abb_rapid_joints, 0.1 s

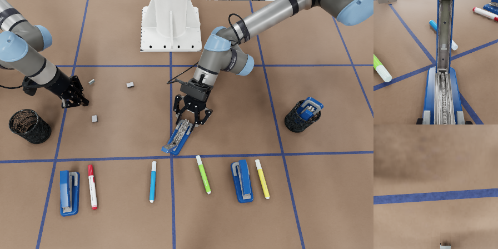R joints 36 -86 94 -39 120 166, 387 -329 21, 3 34 -94, -100 8 0, 10. L joints -19 -125 -76 -144 -70 -47, 491 41 16, 61 -35 -71, -51 -86 0, 57. Camera 852 -10 807, -42 6 -91, 5 100 5
T_ROB_R: MoveAbsJ [36.0,-85.7,94.1,-38.7,120.3,165.6], vmax, fine, tool0;
T_ROB_R: g_MoveTo 10.3;
T_ROB_L: MoveAbsJ [-19.4,-124.9,-75.6,-144.2,-70.2,-46.7], vmax, fine, tool0;
T_ROB_L: g_MoveTo 57.1;

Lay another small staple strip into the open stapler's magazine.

T_ROB_R: MoveAbsJ [36.7,-82.4,96.6,-44.7,121.3,158.3], vmax, fine, tool0;
T_ROB_R: g_MoveTo 0.0;
T_ROB_L: g_MoveTo 17.1;
